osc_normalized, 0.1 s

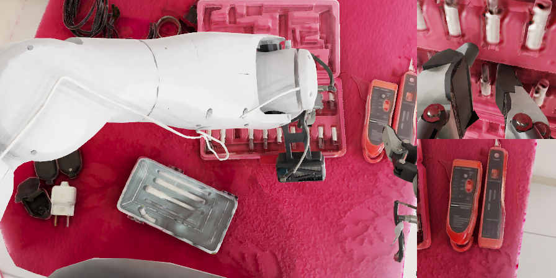R 450 -230 163, 80 15 -59, 18 -98 0, 121. L 469 -53 21, 18 -21 -96, -30 92 -26, 11. Camera 197 8 956, 19 6 -98, 29 -96 0

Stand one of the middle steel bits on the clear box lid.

[0.000, 0.000, 0.000, 0.000, 0.000, 0.000, -1.00, -0.001, 0.000, -0.005, 0.000, 0.000, 0.000, 0.83]
